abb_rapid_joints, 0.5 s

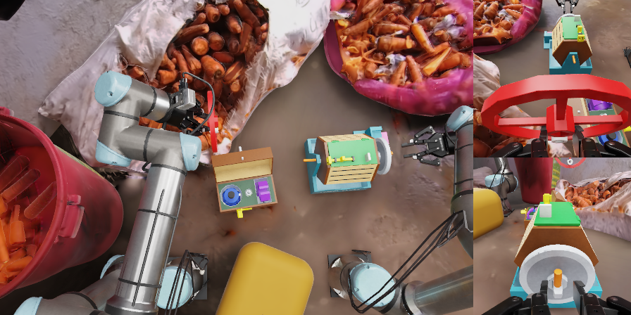R joints -121 -114 -95 -109 136 35, 418 -475 175, -6 88 -47, 100 6 -1, 33. L joints 78 -98 102 -104 -124 -109, 457 186 366, 3 -58 -81, -100 -6 1, 33. Camera 136 112 1256, 24 -1 -97, -2 -100 1
T_ROB_R: MoveAbsJ [-120.9,-113.8,-94.6,-108.5,136.5,34.7], vmax, fine, tool0;
T_ROB_R: g_MoveTo 32.7;
T_ROB_L: MoveAbsJ [78.3,-98.1,102.0,-104.4,-124.2,-108.5], vmax, fine, tool0;
T_ROB_L: g_MoveTo 32.6;

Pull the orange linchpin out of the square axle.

T_ROB_R: MoveAbsJ [-116.3,-107.8,-103.4,-94.3,134.3,45.7], vmax, fine, tool0;
T_ROB_R: g_MoveTo 32.2;
T_ROB_L: g_MoveTo 0.0;
